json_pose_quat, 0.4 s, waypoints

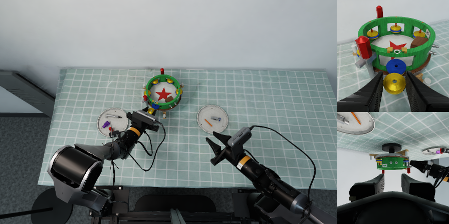R 222 -111 169, 69 60 -40, -65 76 1, 30. L 355 134 100, 84 -39 -37, -42 -91 -1, 31. Camera 36 50 851, 39 1 -92, 2 -100 0
{"right": {"position": [0.222, -0.111, 0.169], "rotation": [0.512, -0.290, 0.786, 0.193], "gripper": 0.030}, "left": {"position": [0.355, 0.134, 0.100], "rotation": [0.118, 0.808, -0.180, 0.548], "gripper": 0.031}}

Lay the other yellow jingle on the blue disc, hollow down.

{"right": {"position": [0.223, -0.111, 0.169], "rotation": [0.513, -0.291, 0.785, 0.191]}, "left": {"position": [0.355, 0.131, 0.102], "rotation": [0.120, 0.808, -0.175, 0.549], "gripper": 0.000}}
